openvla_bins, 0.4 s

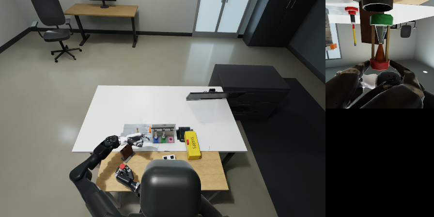R -255 371 979, -24 -67 71, -97 16 -18, 35, tips 5 94 178, 6 148 193, -8 97 125, -27 96 127, -46 98 126. L -108 203 917, 70 7 -71, 67 -44 60, 54, tips 37 88 158, 40 163 168, 39 104 106, 57 107 99, 74 111 95. Camera 1144, 3 -66 -75

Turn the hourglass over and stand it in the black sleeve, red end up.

130 127 132 126 128 126 64 128 128 128 128 128 128 128 128 128 128 128 128 128 128 128 128 128 128 128 128 128 162 128 128 128 128 128 128 128 128 128 128 128 128 128 128 128
